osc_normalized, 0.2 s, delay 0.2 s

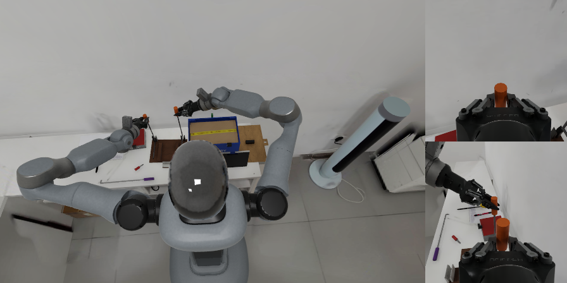R 581 148 315, 13 83 -54, 99 -15 0, 21. L 597 323 263, 82 -17 -54, -20 -98 -1, 21. Camera -182 -24 1323, 49 -2 -87, -4 -100 0

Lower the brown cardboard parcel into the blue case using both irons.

[-0.002, 0.003, -0.104, 0.000, 0.000, 0.000, 1.00, 0.000, 0.000, 0.000, 0.000, 0.000, 0.000, 1.00]
